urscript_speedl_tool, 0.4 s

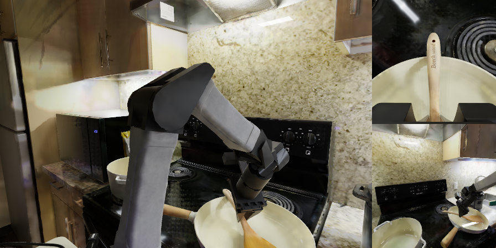R 147 348 541, -12 78 62, 99 3 16, 15. Camera 386, 0 14 99, 100 3 0

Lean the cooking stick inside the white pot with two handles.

speedl(in_tool([0.083, -0.013, -0.074, -0.01, 0.01, -0.01]), a=5)
rq_move(255)
